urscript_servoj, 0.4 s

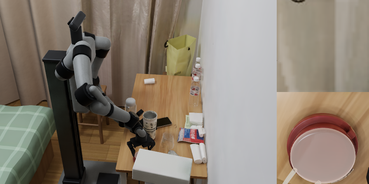R joints -50 62 -81 -98 -25 4 -48, 352 -268 58, 0 0 -100, 86 51 0, 89. L joints 26 8 -32 -88 -16 -25 3, 396 -98 60, 86 -52 0, -52 -86 0, 70. Camera 474 -1535 1319, -9 82 -56, 99 11 0
servoj([-0.8646, 1.0875, -1.4170, -1.7055, -0.4355, 0.0699, -0.8459]) # right
rq_move(4) # right
servoj([0.4593, 0.1345, -0.5589, -1.5324, -0.2706, -0.4337, 0.0439]) # left
rq_move(55) # left

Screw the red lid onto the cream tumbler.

servoj([-0.8109, 1.0395, -1.4015, -1.6403, -0.4622, 0.0560, -0.8137]) # right
rq_move(117) # right
rq_move(170) # left
